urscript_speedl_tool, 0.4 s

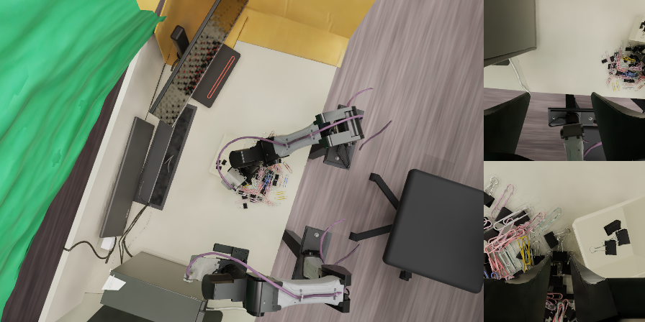R 0 1442 47, -44 78 -44, -74 -5 67, 27. L -38 1151 -231, -44 89 11, 25 0 97, 87. Camera 1461, 0 100 6, 100 0 0

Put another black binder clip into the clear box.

speedl(in_tool([0.005, -0.001, -0.006, -0.01, 0.00, -0.01]), a=5) # right
rq_move(238) # right
speedl(in_tool([0.000, 0.000, 0.000, 0.00, 0.00, 0.00]), a=5) # left
rq_move(0) # left
